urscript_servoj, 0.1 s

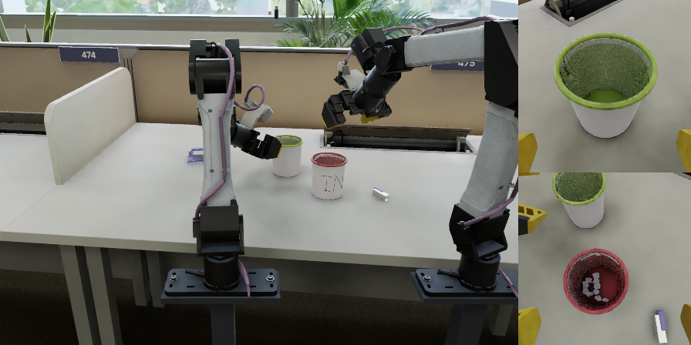R joints 28 84 72 -36 1 2, 359 -45 206, 59 28 -75, 43 -90 0, 93. L joints 4 114 69 1 48 34, 483 146 98, 54 -70 -47, -78 -62 3, 94. Camera -703 160 536, 92 0 -40, 0 -100 0
servoj([0.4857, 1.4742, 1.2507, -0.6295, 0.0248, 0.0267]) # right
rq_move(4) # right
servoj([0.0740, 1.9900, 1.1982, 0.0162, 0.8315, 0.5970]) # left
rq_move(2) # left

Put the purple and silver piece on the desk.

rq_move(0) # right
servoj([0.0485, 1.8306, 1.2529, -0.2784, 0.6812, 0.5899]) # left
rq_move(0) # left
